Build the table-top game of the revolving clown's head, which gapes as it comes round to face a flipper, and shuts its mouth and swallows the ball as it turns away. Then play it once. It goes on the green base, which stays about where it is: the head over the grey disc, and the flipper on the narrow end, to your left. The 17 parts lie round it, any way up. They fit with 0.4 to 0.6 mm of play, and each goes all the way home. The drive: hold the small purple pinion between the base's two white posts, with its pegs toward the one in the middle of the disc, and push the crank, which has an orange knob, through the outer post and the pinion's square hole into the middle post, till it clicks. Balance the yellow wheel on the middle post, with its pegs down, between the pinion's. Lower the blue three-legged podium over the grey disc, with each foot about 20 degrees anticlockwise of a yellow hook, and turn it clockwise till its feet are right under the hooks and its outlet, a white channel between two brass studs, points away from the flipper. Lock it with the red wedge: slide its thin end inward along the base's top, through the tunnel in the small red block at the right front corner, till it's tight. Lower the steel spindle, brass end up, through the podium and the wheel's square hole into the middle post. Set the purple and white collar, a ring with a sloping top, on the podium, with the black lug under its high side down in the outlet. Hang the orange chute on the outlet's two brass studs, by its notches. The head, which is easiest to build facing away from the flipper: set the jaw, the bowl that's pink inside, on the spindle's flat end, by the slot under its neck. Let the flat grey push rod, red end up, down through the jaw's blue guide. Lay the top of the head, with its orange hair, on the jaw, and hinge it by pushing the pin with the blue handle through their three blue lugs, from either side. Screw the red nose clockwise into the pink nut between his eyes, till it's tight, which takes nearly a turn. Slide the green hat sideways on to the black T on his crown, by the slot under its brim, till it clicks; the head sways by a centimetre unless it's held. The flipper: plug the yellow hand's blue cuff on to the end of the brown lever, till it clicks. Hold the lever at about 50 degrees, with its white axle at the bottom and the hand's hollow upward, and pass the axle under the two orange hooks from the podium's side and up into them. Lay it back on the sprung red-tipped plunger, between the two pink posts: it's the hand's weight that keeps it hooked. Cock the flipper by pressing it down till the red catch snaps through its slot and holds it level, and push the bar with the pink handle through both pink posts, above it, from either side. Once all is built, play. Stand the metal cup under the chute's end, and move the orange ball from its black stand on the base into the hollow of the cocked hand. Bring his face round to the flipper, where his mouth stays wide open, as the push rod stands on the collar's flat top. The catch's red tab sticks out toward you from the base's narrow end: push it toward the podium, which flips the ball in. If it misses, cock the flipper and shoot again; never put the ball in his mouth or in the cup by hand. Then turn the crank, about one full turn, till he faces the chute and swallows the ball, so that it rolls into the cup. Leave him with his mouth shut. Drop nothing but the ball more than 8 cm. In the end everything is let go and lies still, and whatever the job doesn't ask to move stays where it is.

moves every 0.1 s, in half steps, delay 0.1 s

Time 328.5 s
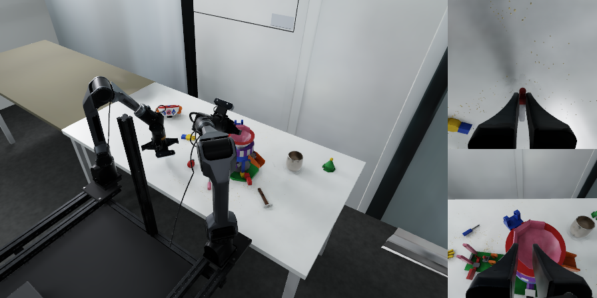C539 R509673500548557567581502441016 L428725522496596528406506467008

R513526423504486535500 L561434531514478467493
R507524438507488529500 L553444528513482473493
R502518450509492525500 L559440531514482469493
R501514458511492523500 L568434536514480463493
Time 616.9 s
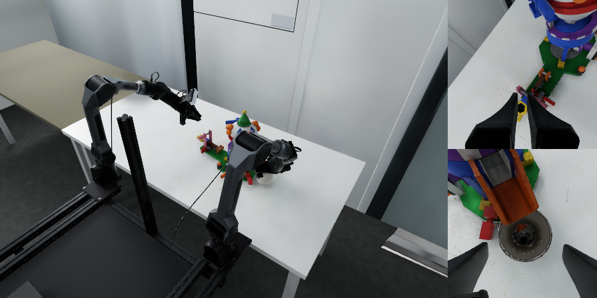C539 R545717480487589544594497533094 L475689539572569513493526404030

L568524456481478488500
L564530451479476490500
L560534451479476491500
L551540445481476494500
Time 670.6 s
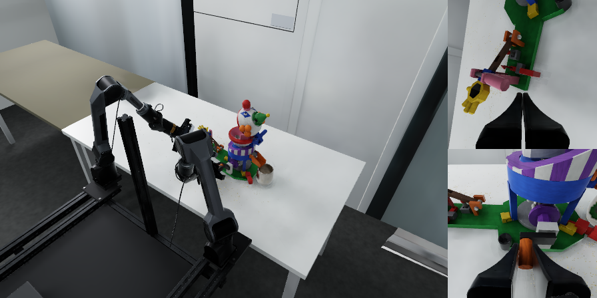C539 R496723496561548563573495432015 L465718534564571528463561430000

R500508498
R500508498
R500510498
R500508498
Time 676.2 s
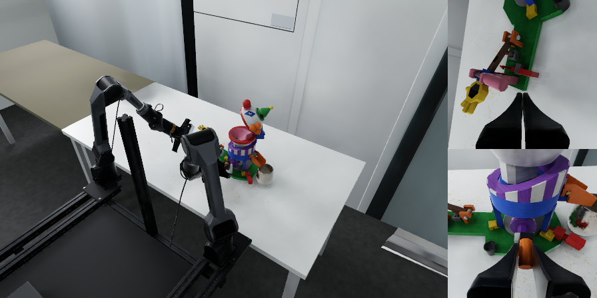C539 R503715490561550562573496431015 L465718534564571528462561430000

R515506490
R513508489
R513510489
R513514491
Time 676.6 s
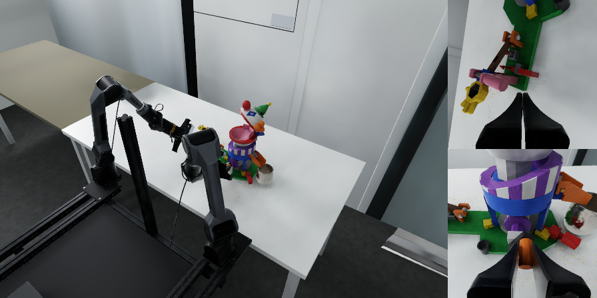C539 R504716488561550562573496432015 L465718534564571528462561430000

R515516490
R515520490
R515526490
R513528491
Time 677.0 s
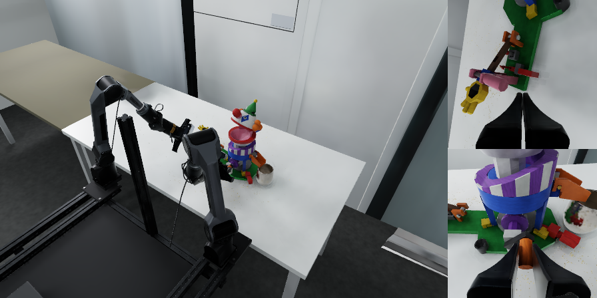C539 R505718487560549563573498432015 L465718534564571528462561430000

R511528493
R509526495
R506526497
R504528498
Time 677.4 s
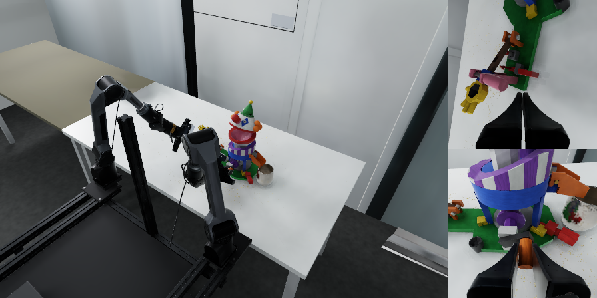C539 R506720486561549563573498431015 L465718534564571528462561430000

R502526500
R502522500
R500516500
R500514502
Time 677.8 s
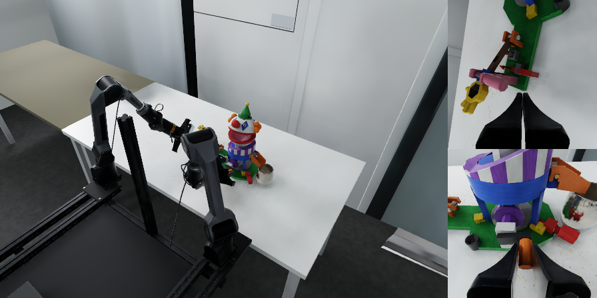C539 R506722486561549562573497431015 L465718534564571528462561430000

R500514502
R500514502
R500510502
R500508502
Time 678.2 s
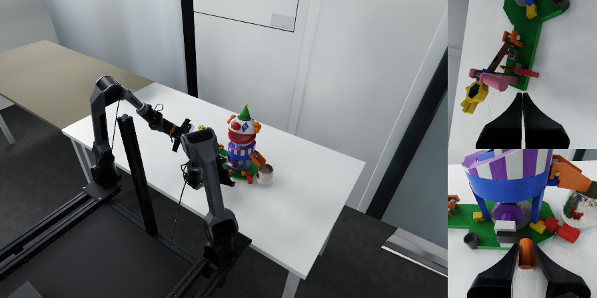C539 R506723486561549562573496431015 L465718534564571528462561430000

R500504502
hold
hold
hold
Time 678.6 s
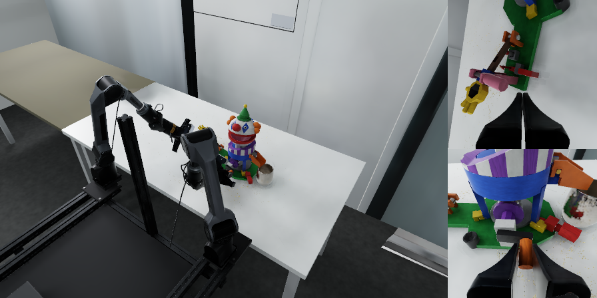C539 R506723486561550562573496431015 L465718534564571528462561430000

hold
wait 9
R500506502
R500514502
R498518504
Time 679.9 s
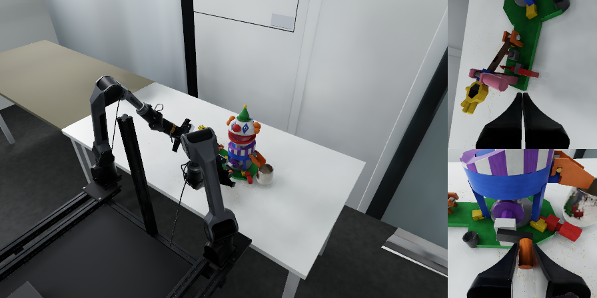C539 R506724486561550562573496431015 L465718534564571528462561430000

R495518505
R493516507
R491514509
R487512511
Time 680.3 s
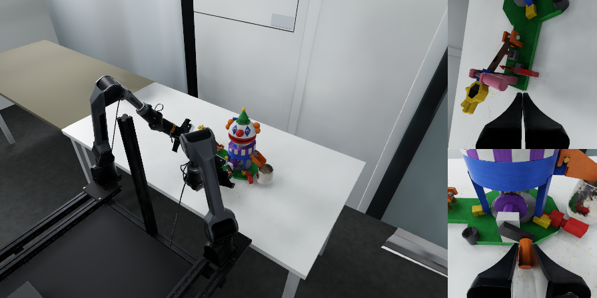C539 R506727488561550562573496432015 L465718534564571528462561430000

R485510510
R485508510
R482506512
R482502512
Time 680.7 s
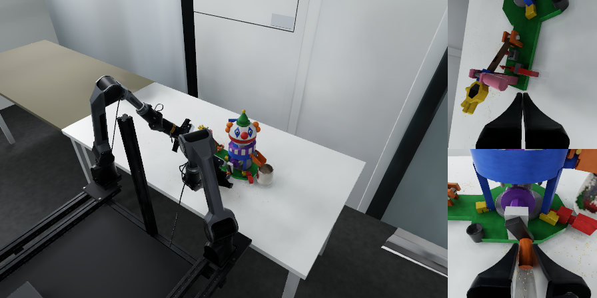C539 R504729490561550562573496432015 L465718534564571528462561430000

R485500510
R487498507
R487496509
R485494510
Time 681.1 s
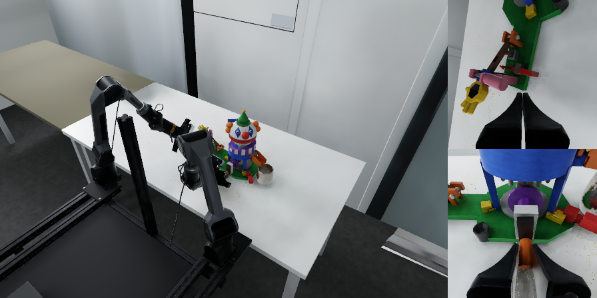C539 R502729491561550562573496431015 L465718534564571528462561430000

R485494508
R489496505
R494496501
R496496500
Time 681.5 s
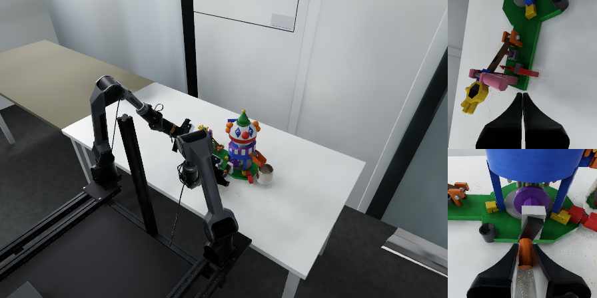C539 R501729492561550562573496431015 L465718534564571528462561430000

R496498500
R496498500
R496496500
R496498498
R498498498
hold
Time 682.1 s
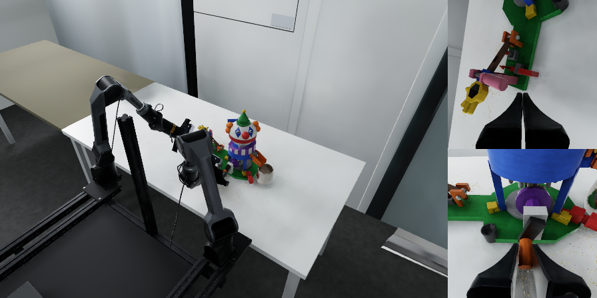C539 R500729493561550562573497431015 L465718534564571528462561430000

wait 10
R499496506
R496490514498498500490
R490486517
R486480520
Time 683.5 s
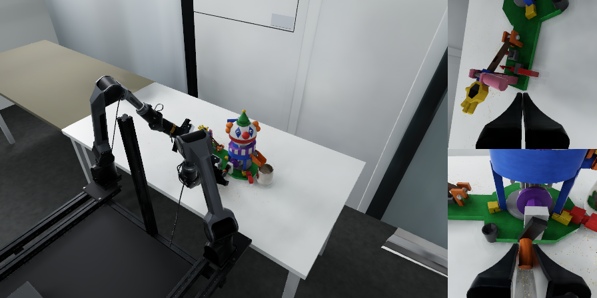C539 R500728493561550561573495432015 L465718534564571528462561430000

R486476518
R490476515
R495478509
R499480506
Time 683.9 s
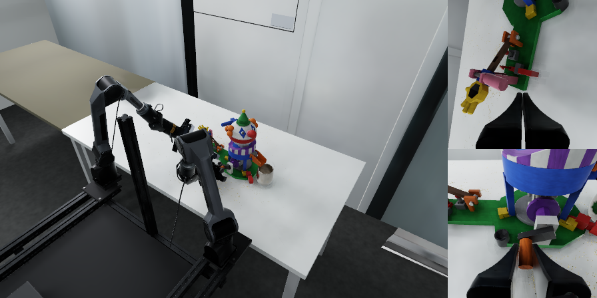C539 R497724496560550562573496432015 L465718534564571528462561430000

R502484504
R502486502
R506488503
R508488501
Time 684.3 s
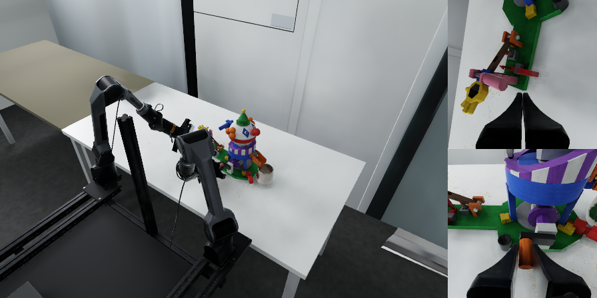C539 R497721496561549562573496432015 L465718534564571528462561430000

R508490501
R508492501
R506496501
R506500503
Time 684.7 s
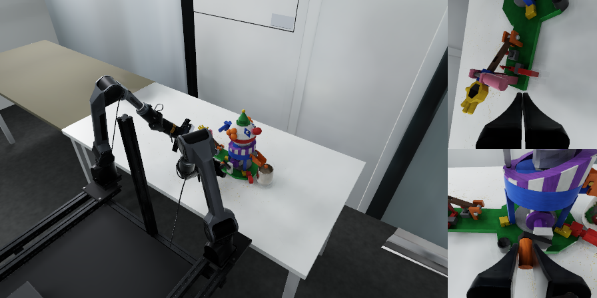C539 R498719495561549562573496432015 L465718534564571528462561430000

R504502504
R504504504
R504504504
R504504504
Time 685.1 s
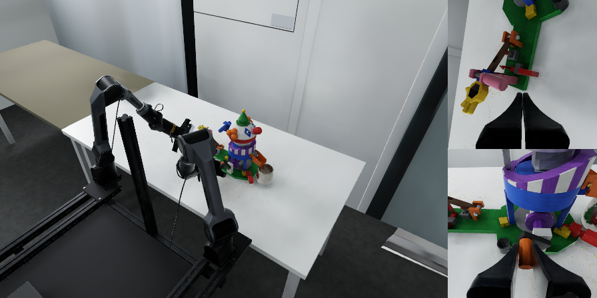C539 R498719495561549562573496432015 L465718534564571528462561430000

R504504504
R504504502
R504502502
R504502502
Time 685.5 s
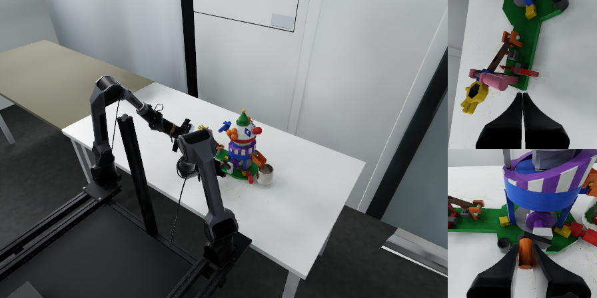C539 R498719495560550562573496432015 L465718534564571528462561430000

R504502502
R504502502
R504500502
R504500502500500500514
R504500502500500500512
R502502502500500500507
